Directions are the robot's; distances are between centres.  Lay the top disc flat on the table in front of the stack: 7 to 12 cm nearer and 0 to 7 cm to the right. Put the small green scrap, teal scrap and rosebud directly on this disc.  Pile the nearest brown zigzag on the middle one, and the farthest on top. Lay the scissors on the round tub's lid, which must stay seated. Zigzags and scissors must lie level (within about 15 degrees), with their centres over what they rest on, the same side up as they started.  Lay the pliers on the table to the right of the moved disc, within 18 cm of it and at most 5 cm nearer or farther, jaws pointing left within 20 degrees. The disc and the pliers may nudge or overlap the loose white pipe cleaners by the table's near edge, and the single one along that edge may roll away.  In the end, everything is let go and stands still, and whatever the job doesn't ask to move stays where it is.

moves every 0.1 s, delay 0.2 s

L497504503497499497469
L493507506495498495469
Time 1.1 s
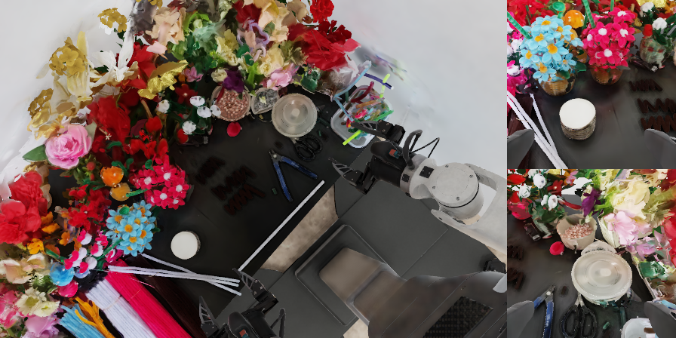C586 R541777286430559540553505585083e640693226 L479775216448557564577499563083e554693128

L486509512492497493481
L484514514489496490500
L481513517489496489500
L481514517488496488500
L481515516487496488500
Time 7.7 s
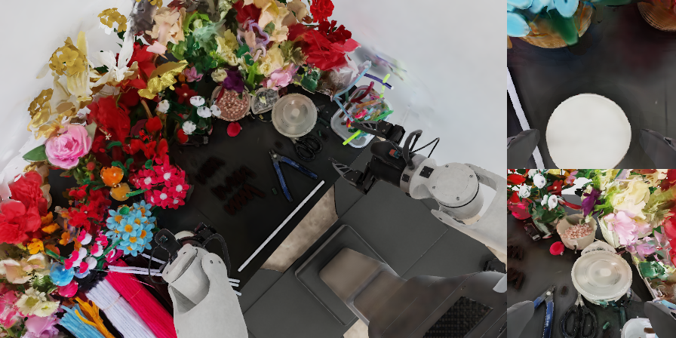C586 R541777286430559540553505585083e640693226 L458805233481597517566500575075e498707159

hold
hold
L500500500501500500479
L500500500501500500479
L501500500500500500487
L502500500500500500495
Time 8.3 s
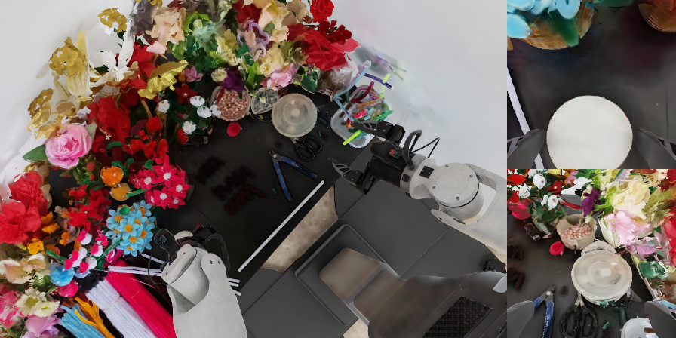C586 R541777286430559540553505585083e640693226 L458806233481596518566499575060e498707158

L502500500500501500495
L501500501500501500495
L500497500500500500505
L500493500
L500490500
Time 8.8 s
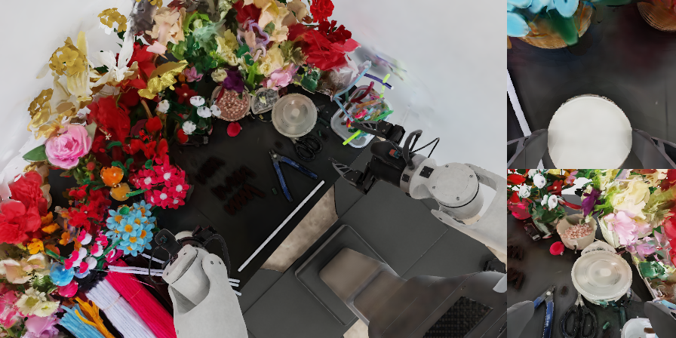C586 R541777286430559540553505585083e640693226 L458805233481597518566500575060e498707158

L499489499
L499493499
L499497500e495497498
Le495497499
L497499500
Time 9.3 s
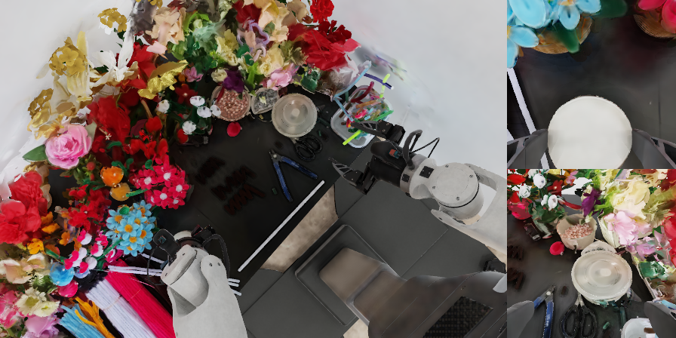C586 R541777286430559540553505585083e640693226 L459802233481597518566499575060e498707157

hold
hold
hold
hold
hold
hold
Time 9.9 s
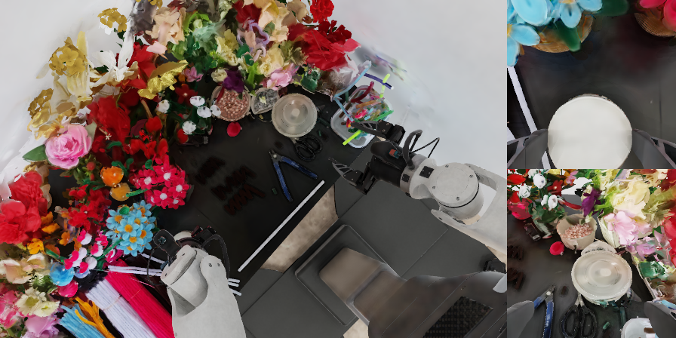C586 R541777286430559540553505585083e640693226 L458802233481597518566500575060e497706156

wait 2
L507500499500504500500
L512500497500507500500
L521500494499513500500
L528500493499517500500
L532500492500518500500
L532500492500518499500
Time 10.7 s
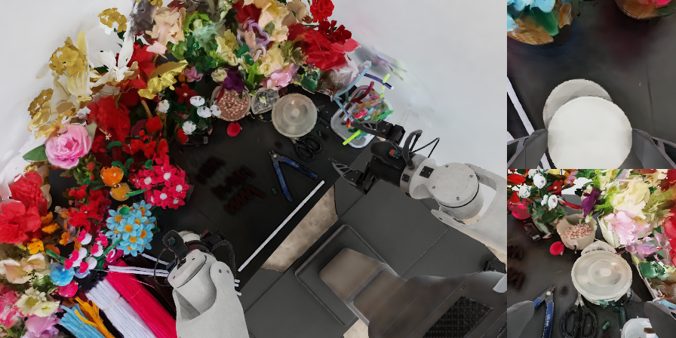C586 R541777286430559540553505585083e640693226 L465801231483596520577500563060e495704152

L529501493500518499500e487488490
L526502494500518500500e486489493
L517506496500513501500
L514510498500507500500
L507515499500503500500
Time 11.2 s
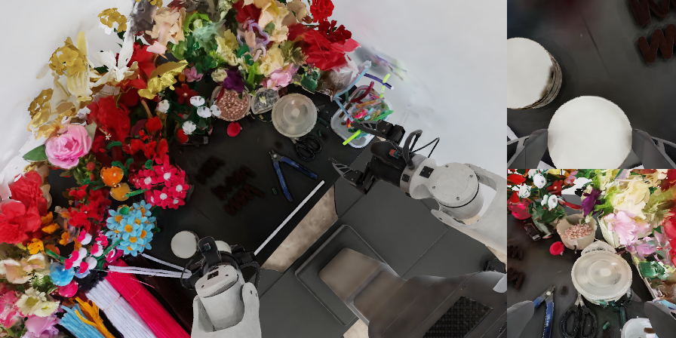C586 R541777286430559540553505585083e640693226 L479803228491597524593499538060e491700147

L505517500
L502515500
L501513500
L501510501
L501508501
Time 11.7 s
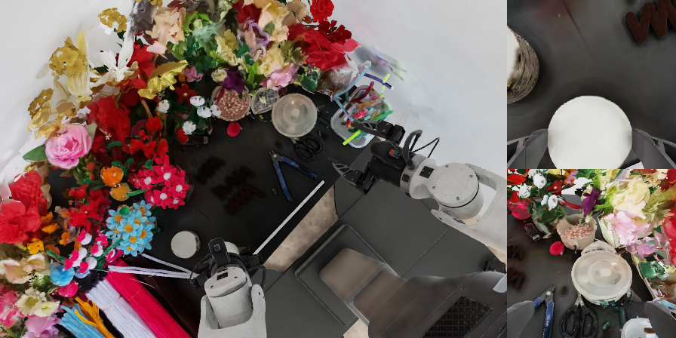C586 R541777286430559540553505585083e640693226 L481809227491597525593499536060e492701149

L501507501
L501506502
L501505501
L501505502
L501505501
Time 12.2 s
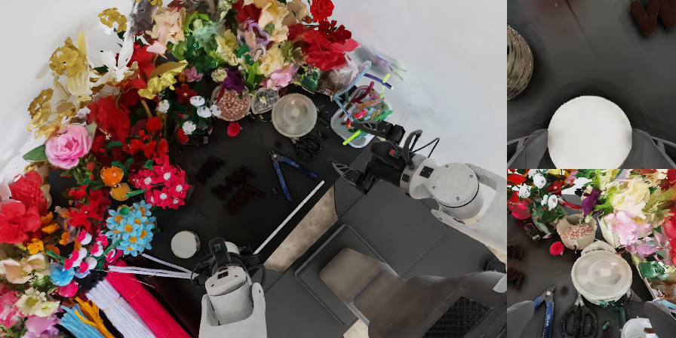C586 R541777286430559540553505585083e640693226 L481813227491597525593499536060e493702151

L501503502
L501501502500500500514
L501500502500500500512
L501500501500500500507
hold
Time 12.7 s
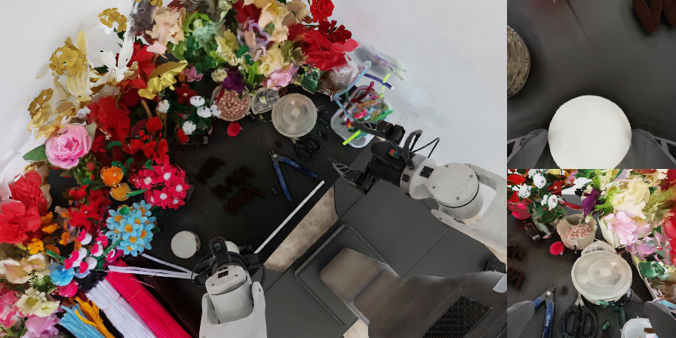C586 R541777286430559540553505585083e640693226 L481815227491597525593499536071e493703152

hold
hold
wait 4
L501490500
L501480500
L501477506500505500476
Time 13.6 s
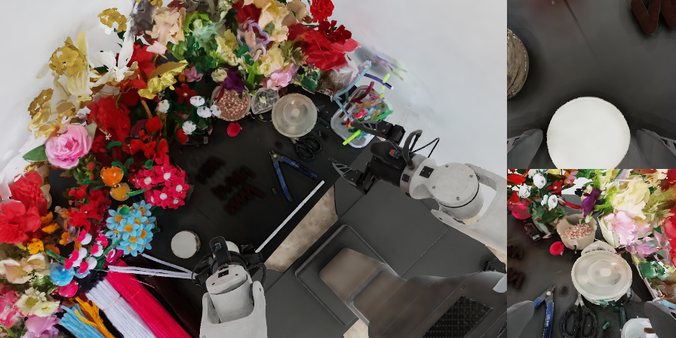C586 R541777286430559540553505585083e640693226 L481813228491597524593500536071e492702152

L502480512500509500476
L502488517501514500486
L502495517500517501500
L502499516499518501500
L504500519500518500500
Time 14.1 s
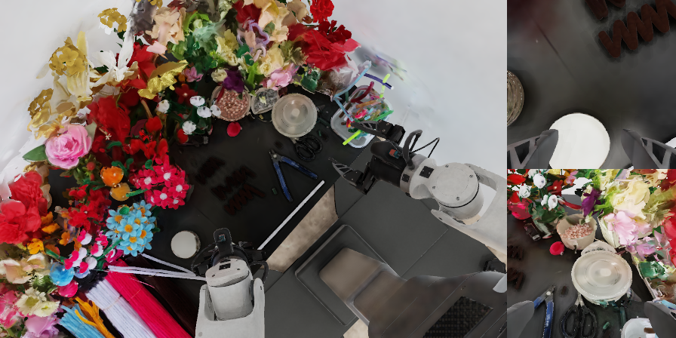C586 R541777286430559540553505585083e640693226 L483806233496597525598500518047e488700153

L503500519500517500500
L502500519500517500500
L502500520500518501500
L502500520500518501500
L503500520500518500500
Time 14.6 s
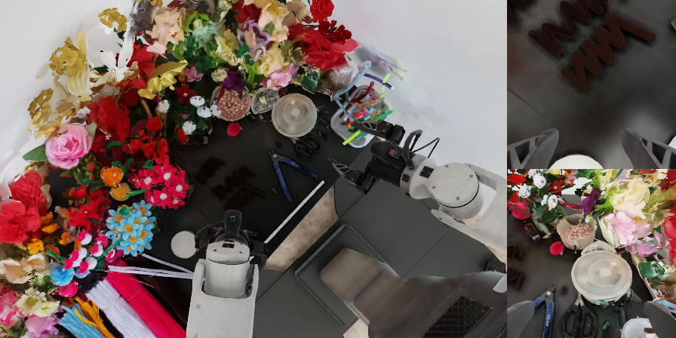C586 R541777286430559540553505585083e640693226 L485806242503597525599500488047e482698162

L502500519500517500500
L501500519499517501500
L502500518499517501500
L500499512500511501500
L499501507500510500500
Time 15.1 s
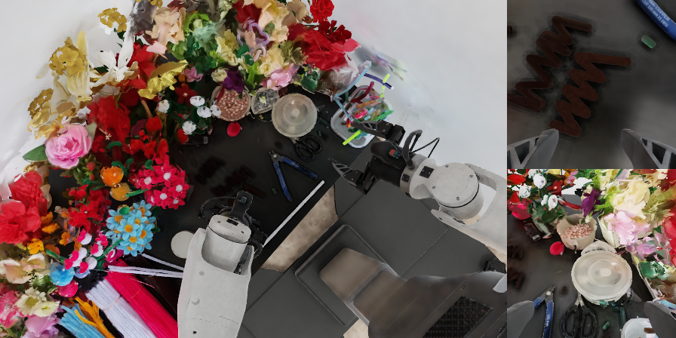C586 R541777286430559540553505585083e640693226 L488806253511597522589500454047e478695176

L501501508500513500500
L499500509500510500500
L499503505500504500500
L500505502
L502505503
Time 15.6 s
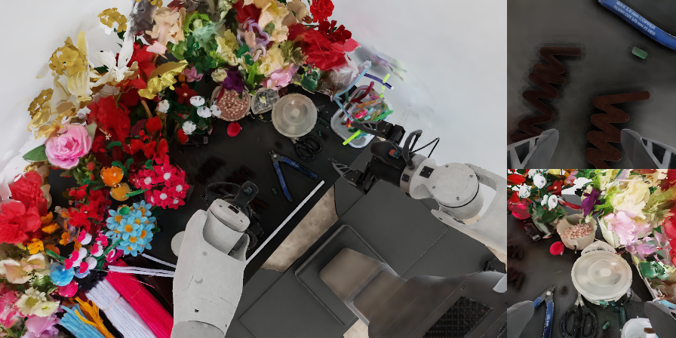C586 R541777286430559540553505585083e640693226 L488807256514597520581500441047e477693183

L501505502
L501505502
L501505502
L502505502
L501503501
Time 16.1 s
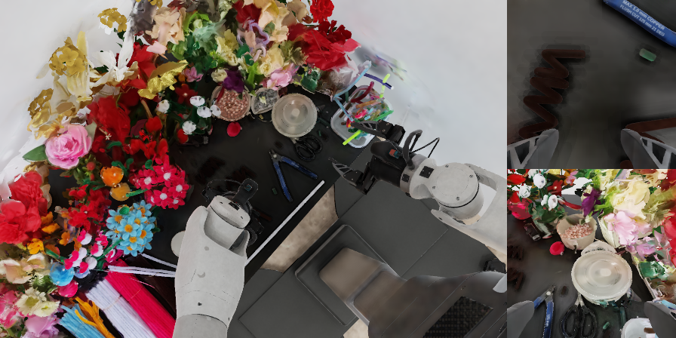C586 R541777286430559540553505585083e640693226 L489809258514597520581500441047e479694185

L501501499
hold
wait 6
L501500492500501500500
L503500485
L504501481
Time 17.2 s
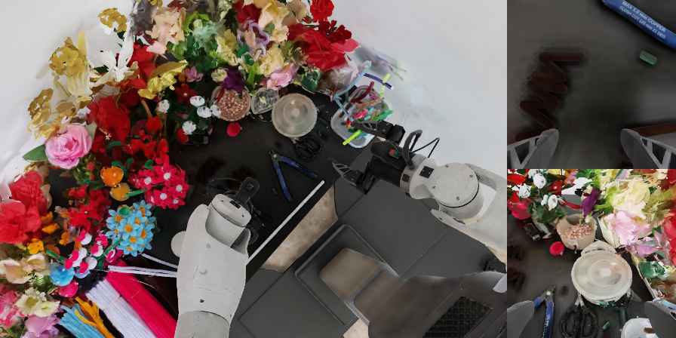C586 R541777286430559540553505585083e640693226 L489810258514597520581500441047e479695186

L506500483500501500500
L505500485
L503500488
L502500491
L501500493500501500500
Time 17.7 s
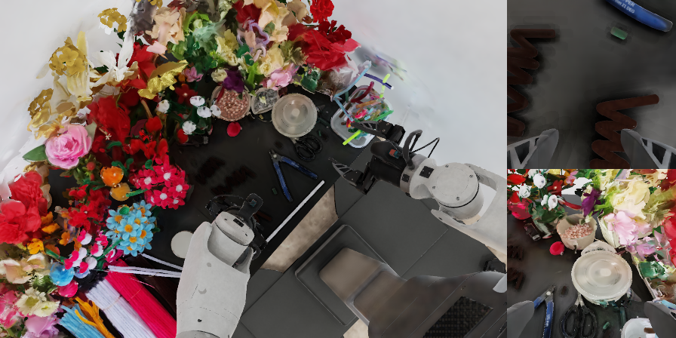C586 R541777286430559540553505585083e640693226 L491810249515597520580500440047e477694179

L502500494
L501500494
L502500495
L501501494
L501501494
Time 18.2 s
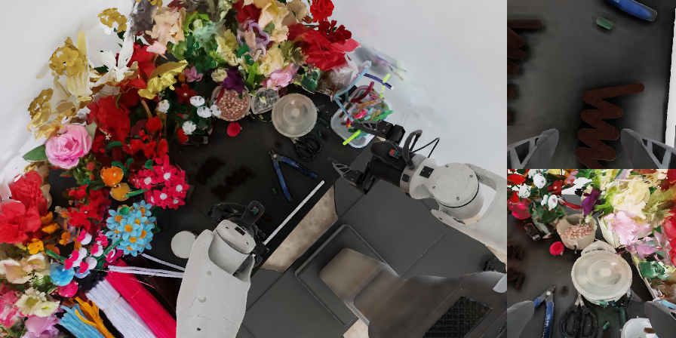C586 R541777286430559540553505585083e640693226 L492809247515597520579500439047e476693176

L500501495
hold
hold
hold
hold
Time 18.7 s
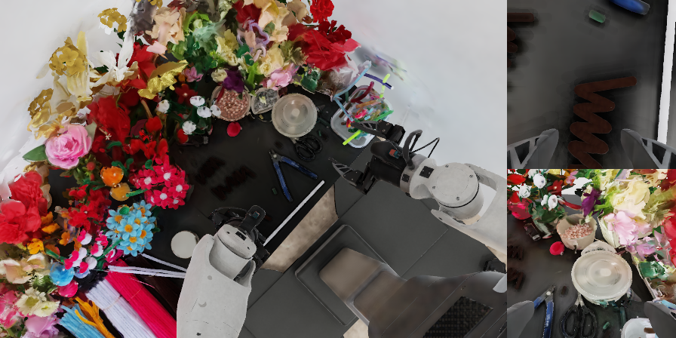C586 R541777286430559540553505585083e640693226 L492810245515597520579500439047e476693175

L500502500
L501504501
L502505502
L503503503
L502503502
L502504503
L503505503
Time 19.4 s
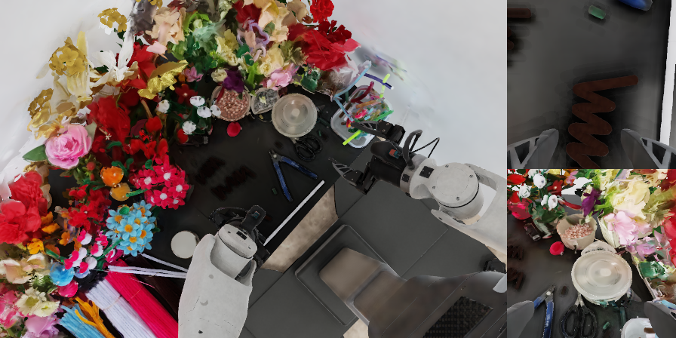C586 R541777286430559540553505585083e640693226 L492811245515597519579500439047e477694176

L502503502
L502503502
L502504503
L502505503
L501505502
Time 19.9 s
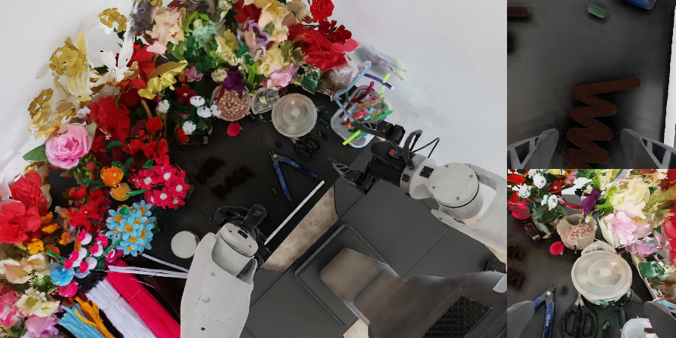C586 R541777286430559540553505585083e640693226 L493813245515597519579500439047e478695177

L501504501
L501503501
L501502502
L501501502
L502500501
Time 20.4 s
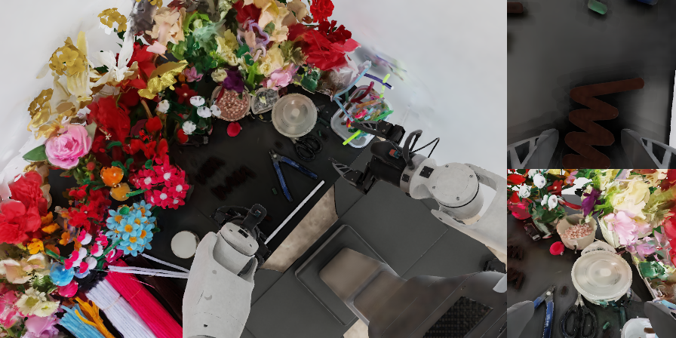C586 R541777286430559540553505585083e640693226 L493815245515597519579500439047e479696178

L502500501
L502500501
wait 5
L501500501
L501500502
L500500502499500501478
L499500500499500501478
